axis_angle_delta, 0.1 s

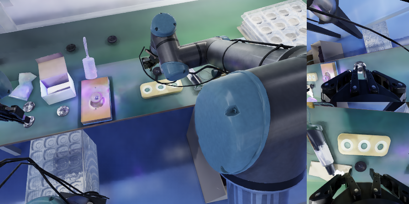R 623 116 48, 27 11 -96, -39 92 0, 63. L 296 576 78, 10 -34 -93, -9 93 -35, 20. Camera 40 29 751, 49 10 -86, 13 -99 -4

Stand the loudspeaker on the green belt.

right position: 0.0 -0.1 -1.1; rotation: -0.40 0.91 -0.11 0.3; gripper: 6.4
left position: 0.0 0.0 0.0; gripper: 0.0
